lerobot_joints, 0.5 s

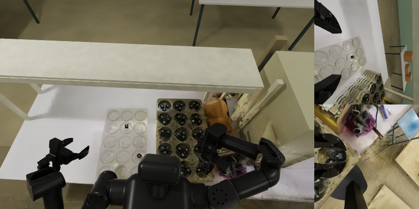R joints -98 -69 112 -129 -8 -72 103, 176 -294 273, -27 -24 -93, -67 74 0, 29. L joints 37 28 83 -149 35 70 -66, 262 445 389, 76 -31 -56, -37 -93 2, 105. Camera -86 7 1371, 54 2 -84, 5 -100 1
{"right_j1.pos": -98.4, "right_j2.pos": -69.2, "right_j3.pos": 112.3, "right_j4.pos": -128.6, "right_j5.pos": -8.1, "right_j6.pos": -71.6, "right_j7.pos": 103.1, "right_grip.pos": 28, "left_j1.pos": 37.3, "left_j2.pos": 27.7, "left_j3.pos": 83.0, "left_j4.pos": -148.8, "left_j5.pos": 35.3, "left_j6.pos": 70.4, "left_j7.pos": -66.1, "left_grip.pos": 100}

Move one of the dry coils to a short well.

{"right_j1.pos": -104.0, "right_j2.pos": -68.2, "right_j3.pos": 118.5, "right_j4.pos": -128.7, "right_j5.pos": -3.3, "right_j6.pos": -72.1, "right_j7.pos": 96.6, "right_grip.pos": 15, "left_j1.pos": 37.3, "left_j2.pos": 27.7, "left_j3.pos": 83.0, "left_j4.pos": -148.8, "left_j5.pos": 35.3, "left_j6.pos": 70.4, "left_j7.pos": -66.1, "left_grip.pos": 100}
